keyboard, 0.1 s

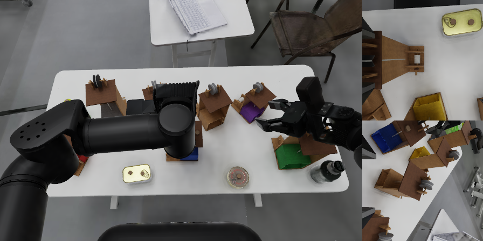R 235 610 313, -60 62 50, 65 1 76, 67. L -17 666 284, 3 100 0, -1 0 100, 62. Camera 875, -2 90 43, 100 2 0

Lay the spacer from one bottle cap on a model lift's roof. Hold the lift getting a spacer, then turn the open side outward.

R> d13 r2 w5 L> z23
